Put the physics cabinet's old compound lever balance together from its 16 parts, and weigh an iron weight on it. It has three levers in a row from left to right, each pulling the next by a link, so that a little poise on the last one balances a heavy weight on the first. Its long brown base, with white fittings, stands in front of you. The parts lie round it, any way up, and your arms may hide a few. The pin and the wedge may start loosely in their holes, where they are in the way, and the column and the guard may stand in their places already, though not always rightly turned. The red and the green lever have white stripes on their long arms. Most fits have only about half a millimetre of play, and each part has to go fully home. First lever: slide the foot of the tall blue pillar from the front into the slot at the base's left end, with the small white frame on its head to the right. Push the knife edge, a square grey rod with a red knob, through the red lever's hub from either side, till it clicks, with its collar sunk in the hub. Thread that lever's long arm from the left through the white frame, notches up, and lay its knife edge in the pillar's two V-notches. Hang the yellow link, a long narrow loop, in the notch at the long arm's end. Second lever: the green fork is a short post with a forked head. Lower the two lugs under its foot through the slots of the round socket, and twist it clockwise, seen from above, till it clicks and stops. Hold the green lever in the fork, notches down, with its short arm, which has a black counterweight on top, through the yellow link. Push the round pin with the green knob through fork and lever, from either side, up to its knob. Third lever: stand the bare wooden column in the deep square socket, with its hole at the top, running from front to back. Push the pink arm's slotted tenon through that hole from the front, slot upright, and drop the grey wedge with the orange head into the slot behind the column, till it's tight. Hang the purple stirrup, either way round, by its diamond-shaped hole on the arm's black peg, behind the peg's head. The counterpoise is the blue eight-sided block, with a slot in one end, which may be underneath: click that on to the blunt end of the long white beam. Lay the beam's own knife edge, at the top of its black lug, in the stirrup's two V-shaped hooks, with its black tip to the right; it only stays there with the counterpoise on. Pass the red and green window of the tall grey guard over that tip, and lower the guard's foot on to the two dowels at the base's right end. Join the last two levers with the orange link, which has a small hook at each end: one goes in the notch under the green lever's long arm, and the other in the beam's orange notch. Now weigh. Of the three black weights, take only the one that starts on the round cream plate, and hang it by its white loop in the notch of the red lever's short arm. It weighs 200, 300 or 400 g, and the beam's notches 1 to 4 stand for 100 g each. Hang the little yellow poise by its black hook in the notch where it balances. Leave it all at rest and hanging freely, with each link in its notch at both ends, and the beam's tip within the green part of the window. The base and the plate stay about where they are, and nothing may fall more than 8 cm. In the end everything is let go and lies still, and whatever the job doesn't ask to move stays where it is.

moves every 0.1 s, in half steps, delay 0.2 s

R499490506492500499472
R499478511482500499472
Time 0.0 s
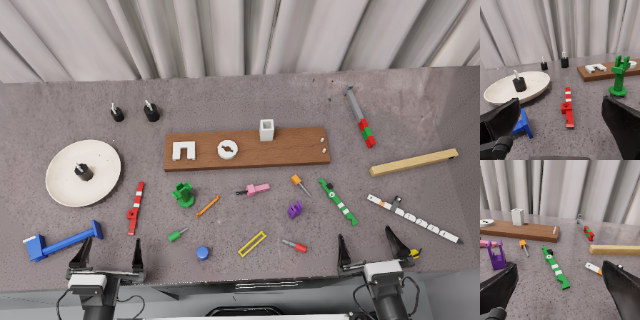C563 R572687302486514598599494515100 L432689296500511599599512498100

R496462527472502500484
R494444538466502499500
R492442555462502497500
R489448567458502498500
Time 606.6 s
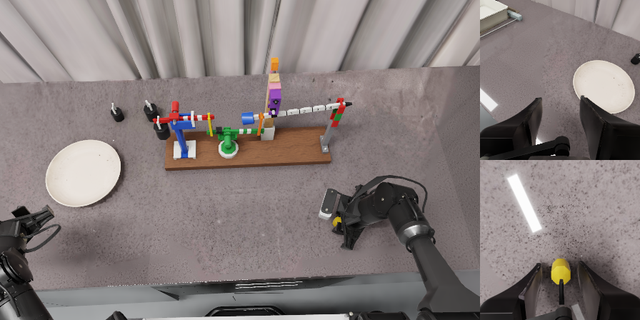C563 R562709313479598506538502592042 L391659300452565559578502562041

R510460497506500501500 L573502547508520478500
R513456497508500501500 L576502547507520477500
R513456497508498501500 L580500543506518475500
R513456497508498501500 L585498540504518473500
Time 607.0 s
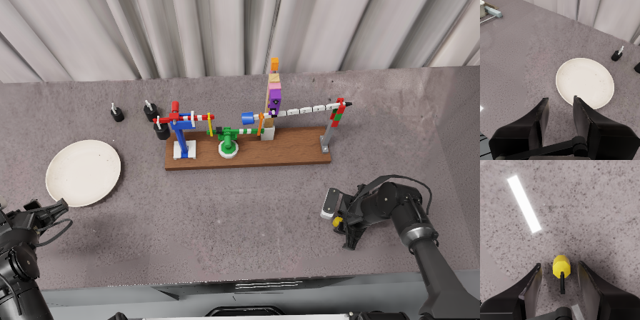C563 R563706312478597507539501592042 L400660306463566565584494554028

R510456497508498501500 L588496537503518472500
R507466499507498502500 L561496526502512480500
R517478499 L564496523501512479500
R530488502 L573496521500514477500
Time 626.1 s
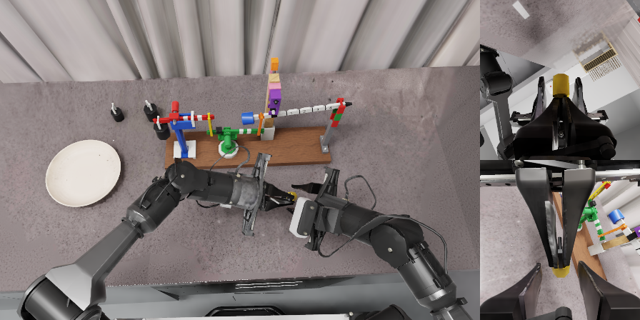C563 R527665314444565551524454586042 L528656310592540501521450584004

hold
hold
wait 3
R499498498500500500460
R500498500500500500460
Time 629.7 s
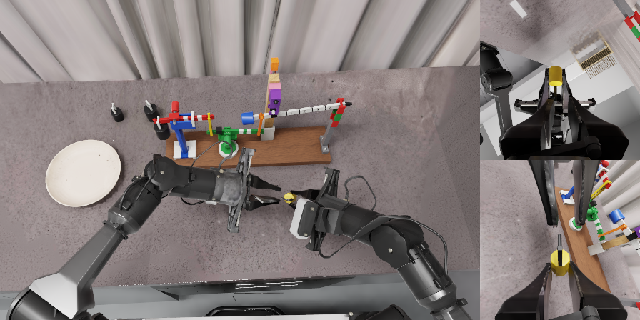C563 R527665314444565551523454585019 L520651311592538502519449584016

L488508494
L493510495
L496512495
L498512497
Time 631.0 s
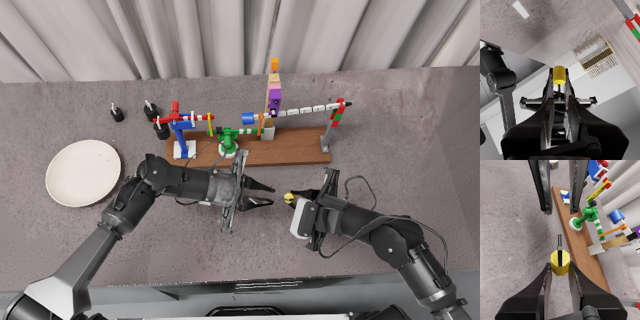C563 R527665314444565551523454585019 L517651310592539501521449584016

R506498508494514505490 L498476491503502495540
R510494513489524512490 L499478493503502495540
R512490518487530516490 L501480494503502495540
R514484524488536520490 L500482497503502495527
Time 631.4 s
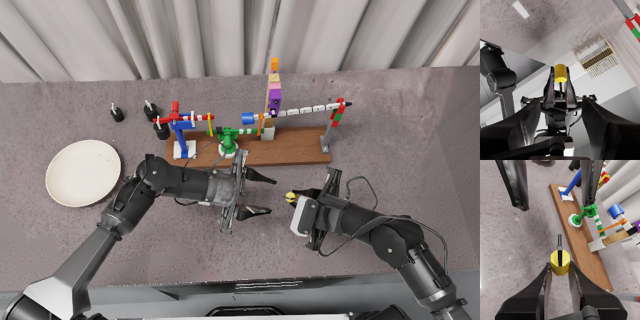C563 R529665314446566552529457585019 L517651310592539501521449584056

R515480529491540520490 L502482499503500495511
R518478532492542522490 L502482499
R517478535492542522490 L502484499
R519476536495542522490 L502486499
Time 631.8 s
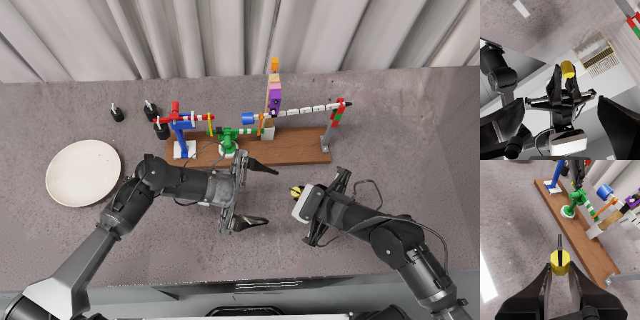C563 R532665317451567556549468581019 L517651309592539500521449584089

R518476539497542522490 L502490499
R519476544499544521490 L501492502
R522476547503542520490 L501496502
R523474551506542521490
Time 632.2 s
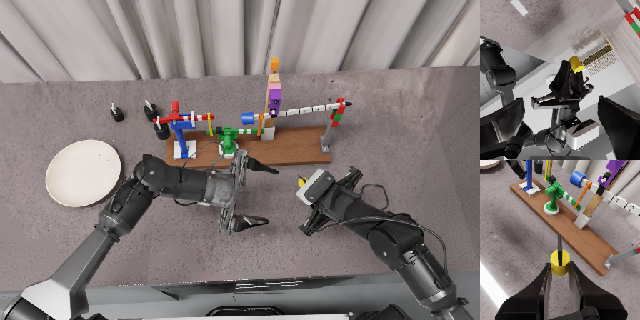C563 R536664321458566562570480568019 L517649309593537501520448583090

R521474552509542518490
R522474559512542518490
R523476564515542516490
R519482572520542515490
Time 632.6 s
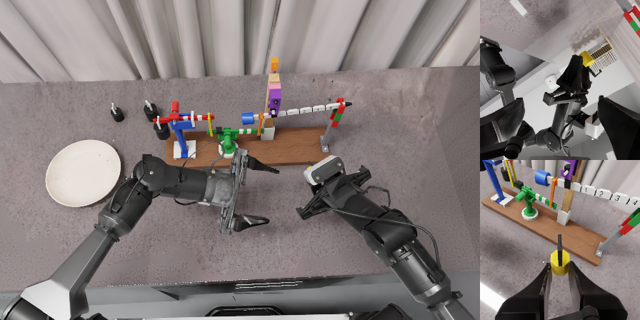C563 R541664327469565570587490548019 L517649309593537501520448583090

R518486578522542511490
R510500584522538511490
R503512584522532511490
R497510567519522508490
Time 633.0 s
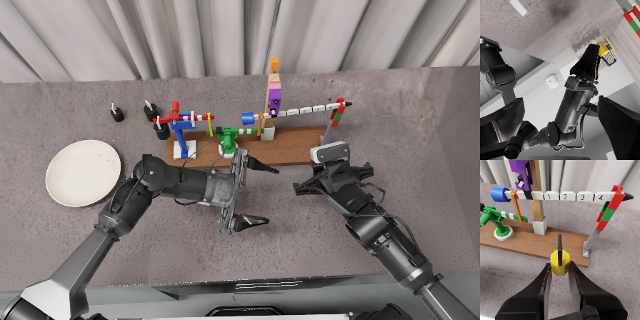C563 R545665337484560579598497522019 L517649309593537501520448583090

R496508559515514503490
R497502554513508500490
R498498552512504498490
R503488546512504496490
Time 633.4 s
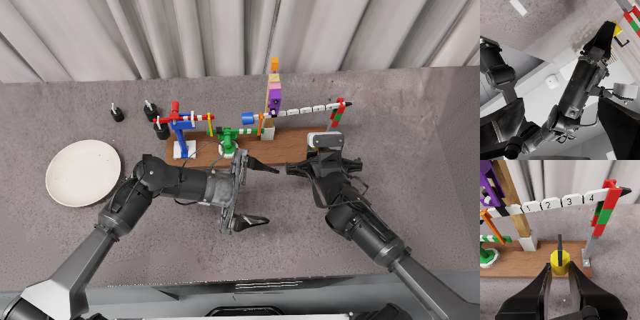C563 R545671347492555583600505506020 L517649309593537501520448583090

R505478539512502493490
R508472532513500490490
R510468528513498490490
R511468527513498490490
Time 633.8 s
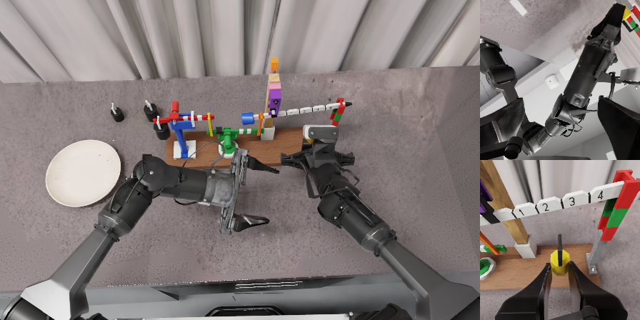C563 R543674353493555583600508503020 L517649309593537501520448583090

R510468525511498488490
R509468524511498488490
R509468521511498488490
R510470515510498490490
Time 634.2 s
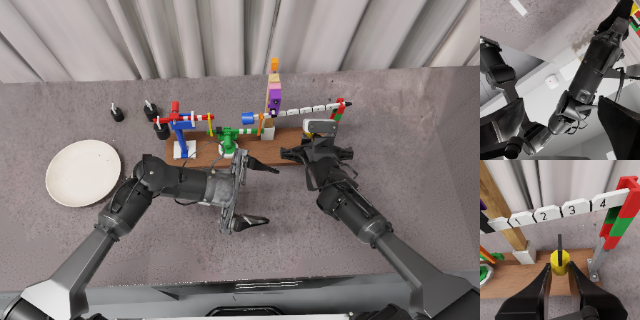C563 R543674357493555583600509503020 L517649309593537501520448583090

R510470510510498490490
R509468505510496490490
R509468505510498490490
R508468504510498490490
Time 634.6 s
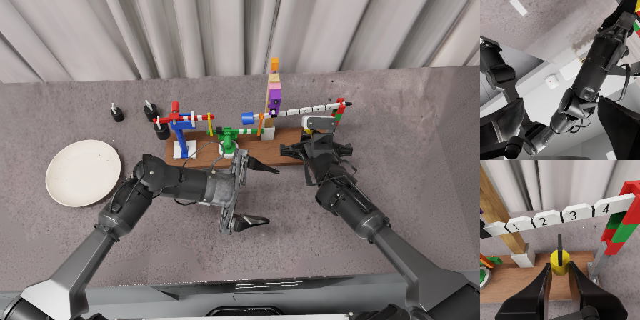C563 R543674359493555583600508503020 L517649309593537501520448583090

R510468503511498491490
R510474503510498490490
R508478501507498492490
R507484499505500496490
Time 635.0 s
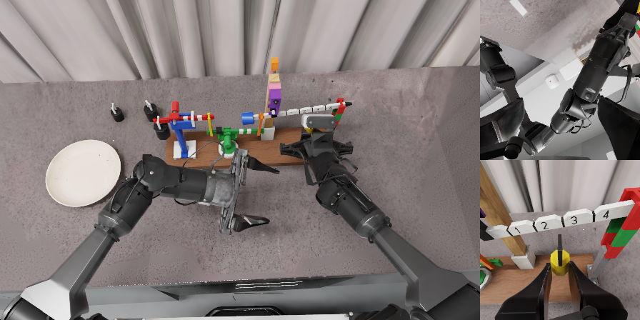C563 R543673359493553584600507504020 L517649309593537501520448583090

R506490498
R504496499
hold
hold
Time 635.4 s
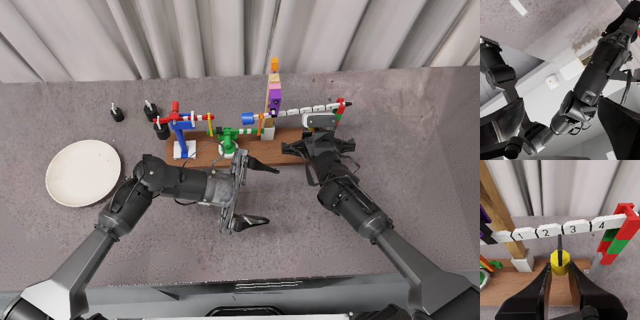C563 R544670359493551586600504506020 L517649309593537501520448583090

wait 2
R501502504
R500500510498504501490
R501500514
R500502516498504501490
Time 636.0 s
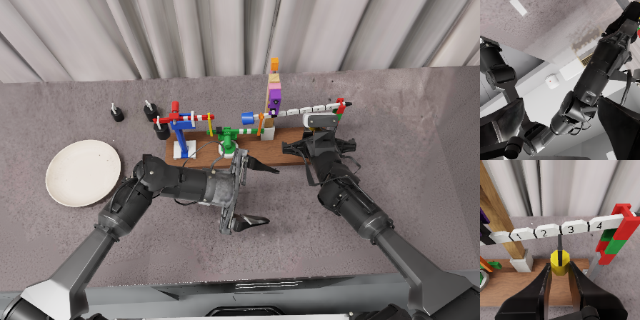C563 R545670359494551586600504505020 L517649309593537501520448583090

R498508517
R498510520
R498510520
R496510518
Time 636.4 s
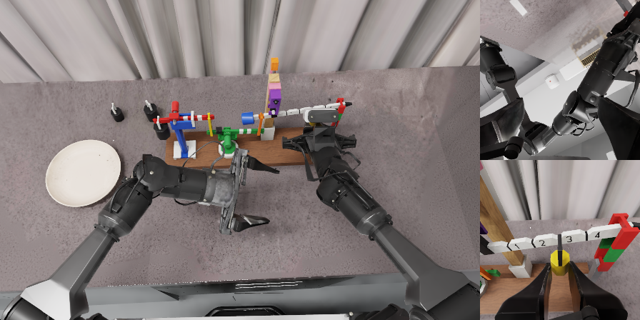C563 R545668362495550586600504503020 L517649309593537501520448583090

R496508518
R495508519
R493508513
R492506509
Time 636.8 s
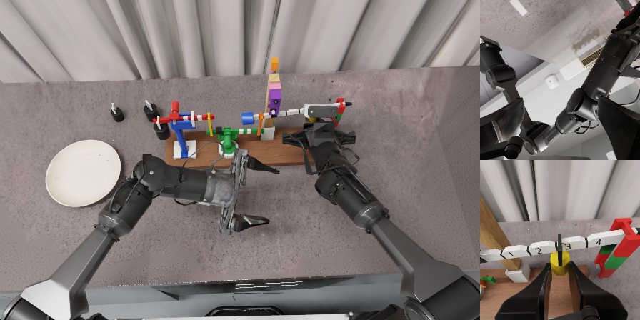C563 R545669365497551586600504502020 L517649309593537501520448583090

R491504505
R491504502
R491504502
R491506502
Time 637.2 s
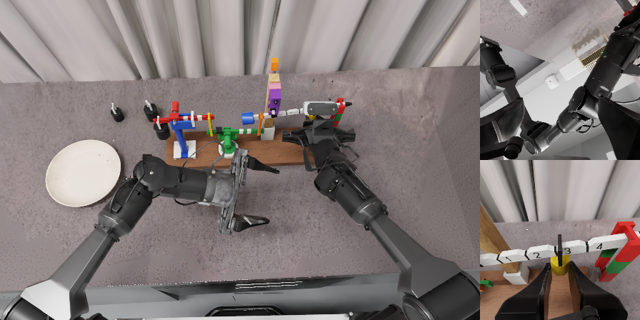C563 R545669366497551586600504501020 L517649309593537501520448583090

R494504502
R494502502
R496500501
hold
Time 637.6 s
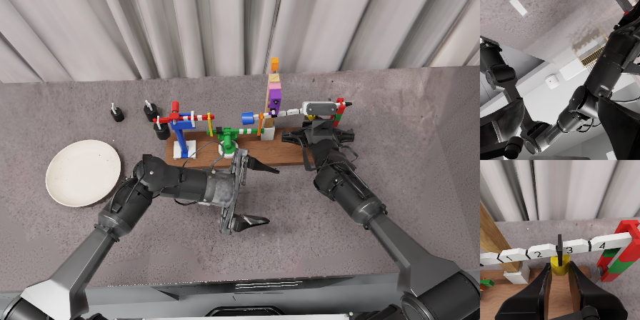C563 R545670366496552586600504502020 L517649309593537501520448583090

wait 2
R500504500
R498508501
R498514501
R500518500
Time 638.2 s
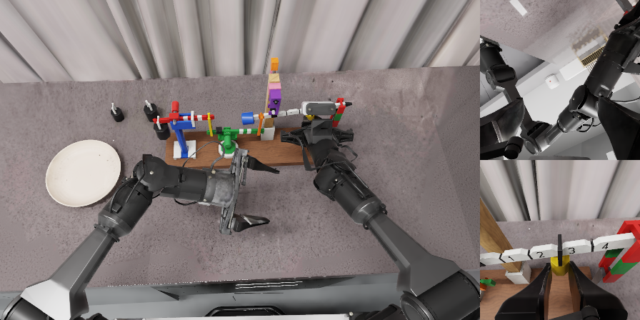C563 R544670366495551586600504503020 L517649309593537501520448583090

R500520500
R499522498
R500522497
R500522497
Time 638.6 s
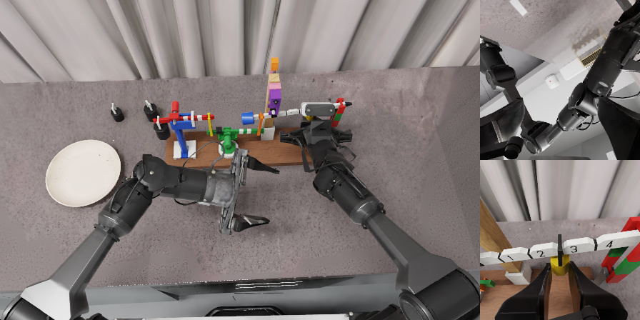C563 R544671367495551586600505503020 L517649309593537501520448583090

R499520496
R499522496
R499522496
R498524497
